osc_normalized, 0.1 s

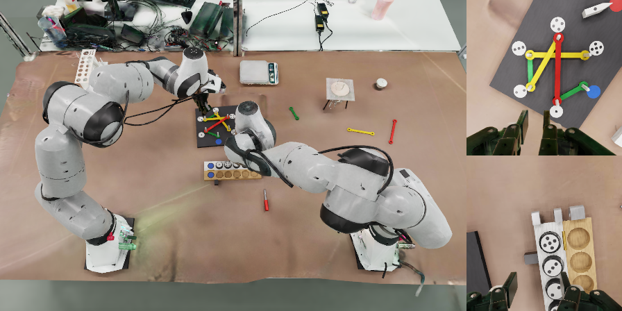R 321 -21 68, 0 -2 -100, -100 7 -1, 56. L 509 168 133, 0 0 -100, -81 -59 0, 22. Camera -300 28 1286, 45 0 -89, 0 -100 0

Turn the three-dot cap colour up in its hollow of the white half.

[-0.014, -0.001, -0.021, 0.001, 0.001, 0.009, -0.26, 0.000, 0.000, 0.000, 0.000, 0.000, 0.000, 0.50]
